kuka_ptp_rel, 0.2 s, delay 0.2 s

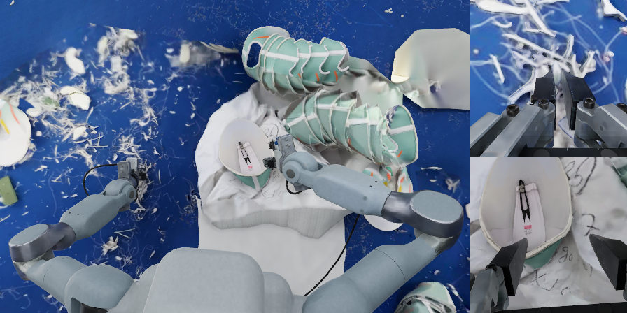R joints 20 40 -83 107 114 -26 39, 491 -146 262, 39 16 -91, 37 -93 -1, 60. L joints 40 -38 39 -72 -85 8 -22, 474 385 25, 53 5 -85, 11 -99 1, 8. Camera 73 -33 1529, 31 2 -95, 8 -100 1

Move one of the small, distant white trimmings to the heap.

R: GRIP(60.5)
L: PTP_REL {A1 -0.13, A2 0.14, A3 0.00, A4 -0.73, A5 0.13, A6 0.15, A7 -0.86}
L: GRIP(24.8)
